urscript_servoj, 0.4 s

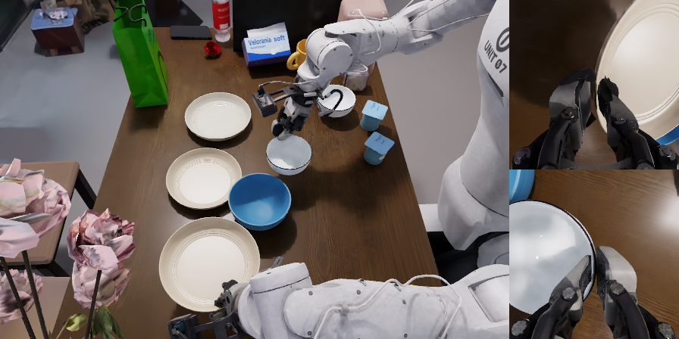R joints -65 -53 59 -107 -46 17 72, 436 -169 97, 40 26 -88, 34 -93 -12, 4. L joints 54 -74 -88 -76 51 21 -78, 554 279 122, 42 -26 -87, 31 -86 41, 3. Camera 492 497 819, 1 -61 -79, -100 -2 0
servoj([-1.1315, -0.9229, 1.0307, -1.8709, -0.8105, 0.2968, 1.2614]) # right
rq_move(246) # right
servoj([0.9367, -1.2922, -1.5399, -1.3258, 0.8916, 0.3681, -1.3623]) # left
rq_move(248) # left

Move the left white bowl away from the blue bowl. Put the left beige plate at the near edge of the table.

servoj([-1.1288, -0.9223, 1.0322, -1.8726, -0.8107, 0.2973, 1.2568]) # right
rq_move(255) # right
servoj([0.9389, -1.2913, -1.5408, -1.3322, 0.8919, 0.3703, -1.3612]) # left
rq_move(255) # left
